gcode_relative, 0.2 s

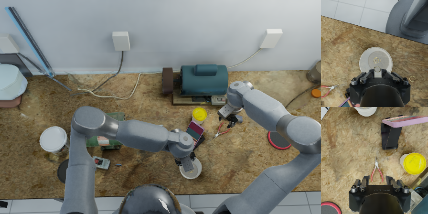R 485 -351 124, 0 0 -100, 78 62 -1, 47. L 298 -160 89, -1 -21 -98, -30 93 -20, 19. Camera -21 -16 1327, 45 -2 -89, -3 -100 0

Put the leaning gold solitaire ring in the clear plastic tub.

T1 G91 G1 X0.0 Y0.0 Z0.0 A0.0 B0.0 C0.0 S47.7
T2 G91 G1 X0.6 Y-8.7 Z-35.7 A-0.2 B-0.3 C0.5 S13.8
